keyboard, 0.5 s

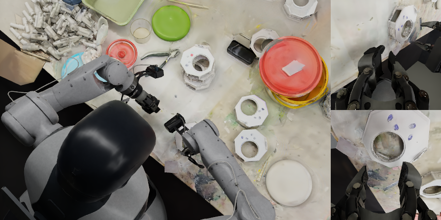R 102 1781 212, -4 100 -2, 78 5 62, 59. L -34 1752 346, 58 72 -38, 56 -69 -46, 6. Camera 1858, 0 98 19, 100 0 0

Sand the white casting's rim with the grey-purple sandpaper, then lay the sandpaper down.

R> a36 f3 s31 i4 q26 j5 z7
